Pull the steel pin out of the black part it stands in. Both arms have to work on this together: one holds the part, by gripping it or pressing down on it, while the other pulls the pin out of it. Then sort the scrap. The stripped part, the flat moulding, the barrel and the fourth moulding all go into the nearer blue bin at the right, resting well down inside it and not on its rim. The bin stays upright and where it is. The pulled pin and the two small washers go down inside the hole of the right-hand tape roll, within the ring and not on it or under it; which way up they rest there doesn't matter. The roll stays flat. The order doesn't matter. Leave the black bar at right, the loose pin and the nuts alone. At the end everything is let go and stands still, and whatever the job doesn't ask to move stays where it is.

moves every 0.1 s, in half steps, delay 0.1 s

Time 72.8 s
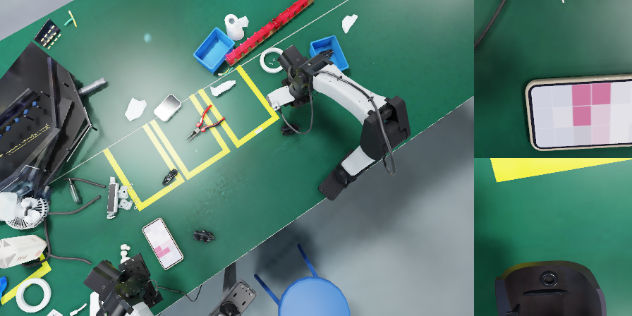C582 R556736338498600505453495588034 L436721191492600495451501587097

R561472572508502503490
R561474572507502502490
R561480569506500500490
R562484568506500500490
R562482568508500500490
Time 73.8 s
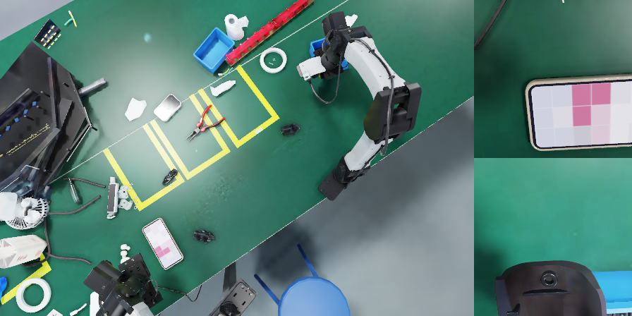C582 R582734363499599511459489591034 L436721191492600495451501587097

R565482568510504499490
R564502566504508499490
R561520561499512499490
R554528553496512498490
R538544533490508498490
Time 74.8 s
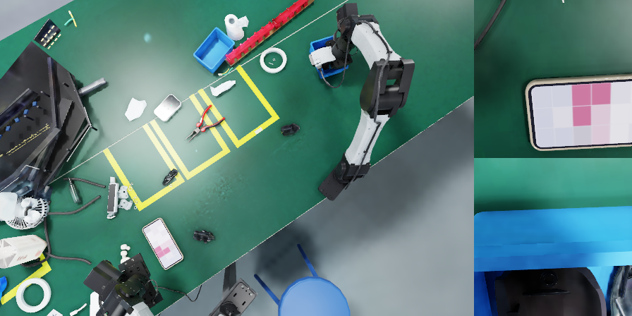C582 R597749376502600502466499594034 L436721191492600495451501587097

R512512513499502501490
R512506513
R511498512
R511492515503502500514
R509488516503502500511
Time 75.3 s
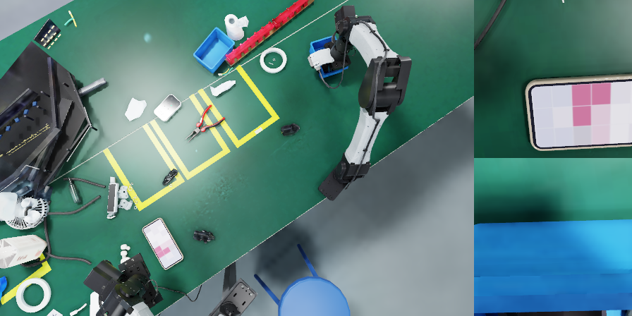C582 R597753376502600499466502594034 L436721191492600495451501587097

R511490515503502500509
R509492513
R508496506
R506496503
R501490501501500501500
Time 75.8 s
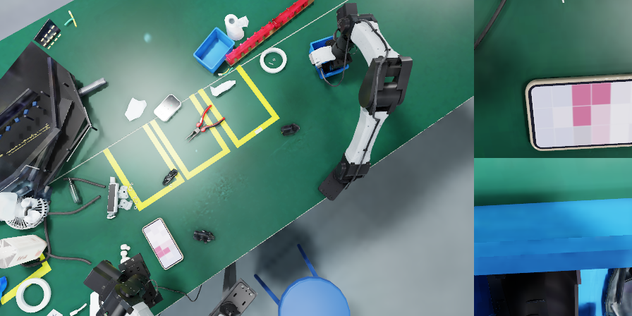C582 R598752378502600501467500594044 L436721191492600495451501587097

R501482501504500502500
R500458500510500502500
R500432500517500501500
R497406500524500502500
R499390499527500503500
R499418496520500501500
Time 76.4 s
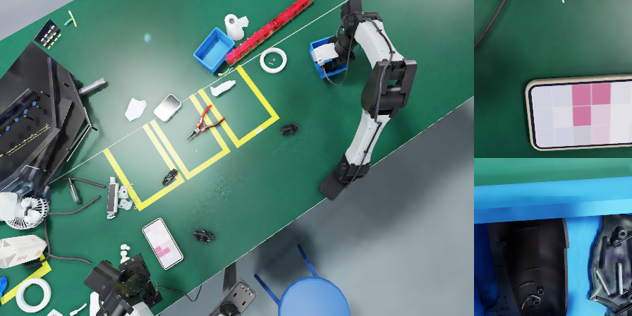C582 R598744379502600507467494594044 L436721191492600495451501587097

R499456493510500502500
R499484487
R499490487
R499490487
R499490487
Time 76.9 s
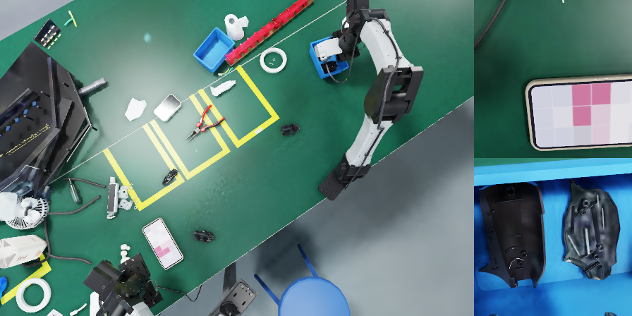C582 R598738380501599513467488594044 L436721191492600495451501587097

R498486491
R499484496
R499488499
R499496499
hold
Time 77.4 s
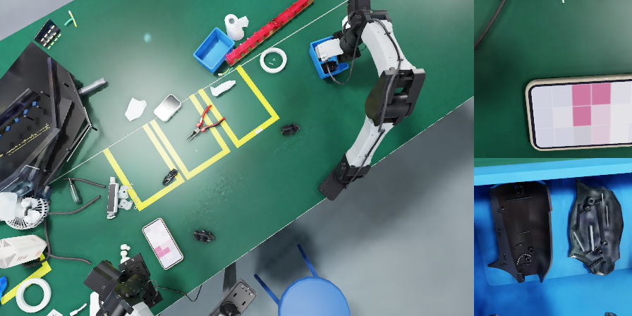C582 R598736379501599514467487594044 L436721191492600495451501587097

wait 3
R496502501
R487502501
R473502503500502500500
R453502505501504501500
R433500504501506501500
R412500505500508503500
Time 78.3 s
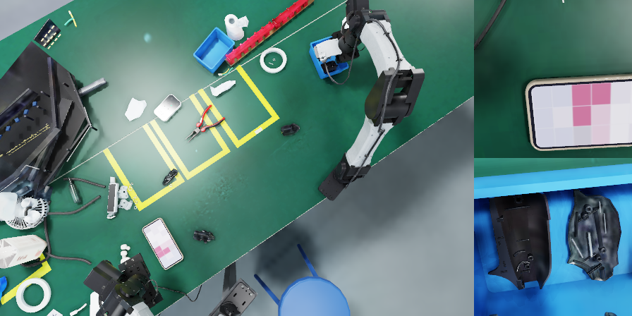C582 R596736378500599514468487594044 L436721191492600495451501587097

R399500506500510503500
R388500508503514503500
R375506503503516503500
R366514493500518503500
R358516484498520504500
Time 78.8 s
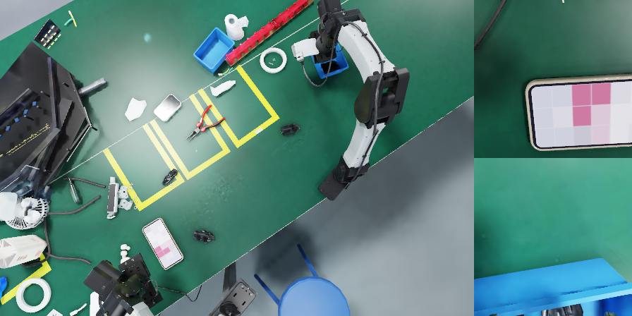C582 R574734377497599516471484594044 L436721191492600495451501587097

R350516475498524504500
R344514464498526504500
R338514451498526504500
R334514438500528506500
R332516424500530506500
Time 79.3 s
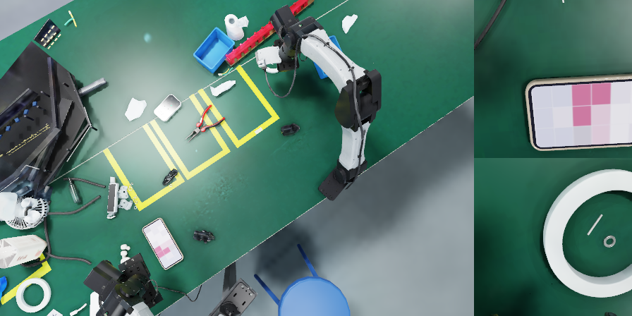C582 R542734367494599515478484596044 L436721191492600495451501587097

R334516408498530507500
R337518394498532507500
R342518379497532508500
R348518365497532508500
R357518351497532508500
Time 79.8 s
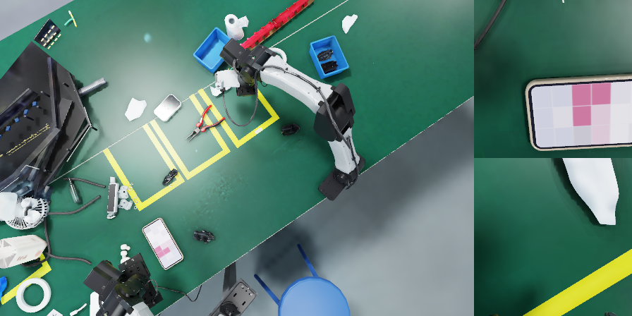C582 R509734344489598513489485598044 L436721191492600495451501587097

R368518342497534508500
R381518332497534508500
R394520326494534508500
R408520318494534508500
R423520316494532508500
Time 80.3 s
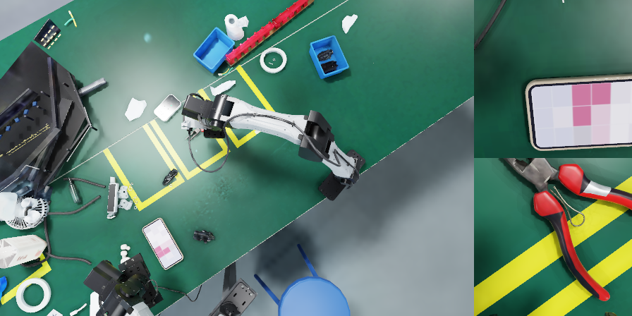C582 R484734307484598511501489599044 L436721191492600495451501587097

R437520313494532508500
R449520315494530508500
R463522319494530508500
R475522325493530507500
R487522332493528507500
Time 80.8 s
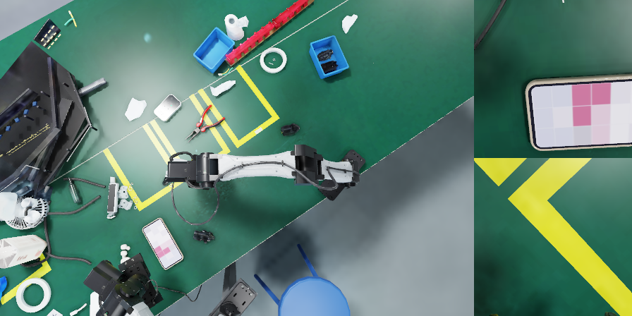C582 R474734267479598506512496599044 L436721191492600495451501587097

R495522341494528505500
R502522354494526505500
R506522364495524507500
R511522379497522506500
R510520393497520506500
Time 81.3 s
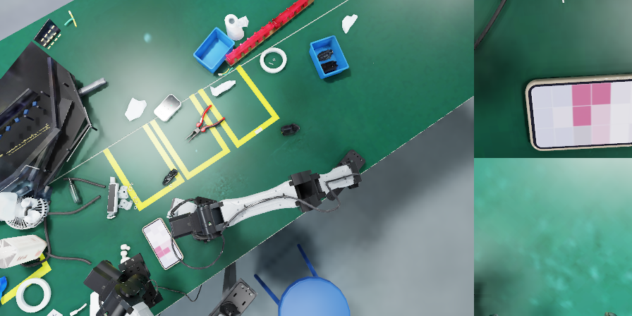C582 R476735235477597502522504597044 L436721191492600495451501587097

R509520410498518504500
R510522428500516503500
R505522446503512503500
R501522463503510503500
R497520479506508503500
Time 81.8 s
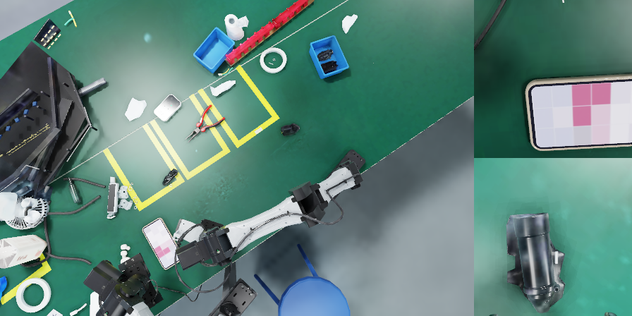C582 R480735219476597499528508596044 L436721191492600495451501587097

R492522488506506503500
R492520491507504502500
R492522491507502502500
R491522490507502502500
R492522491507502502500
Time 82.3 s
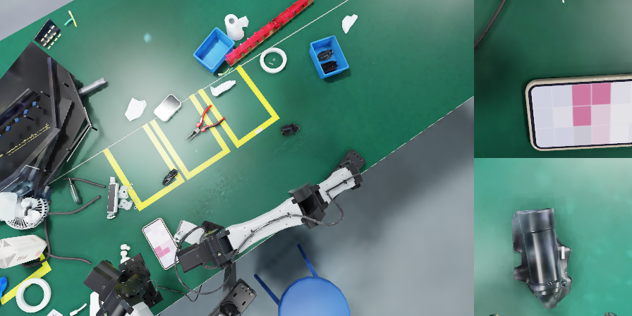C582 R480735218476597499531508595044 L436721191492600495451501587097

R495518491
R497510494
hold
hold
hold
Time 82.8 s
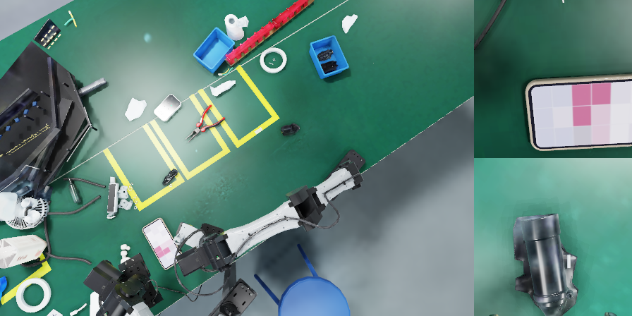C582 R479738217475597503531505595044 L436721191492600495451501587097

hold
hold
hold
R499522496501502499519
R495544494502504496519
R493562493503504494513
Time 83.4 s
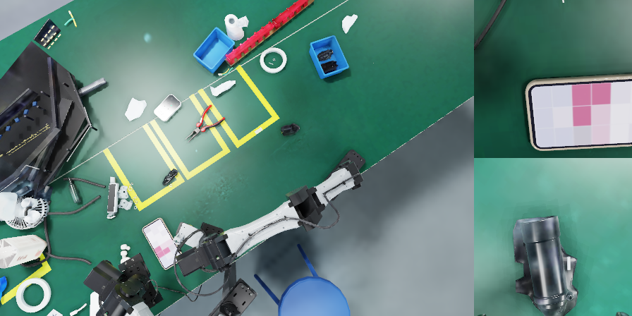C582 R479739217475597503532505595058 L436721191492600495451501587097

R492562491502502496505
R492544494
R492530497501502499500
R496528501
R498530504
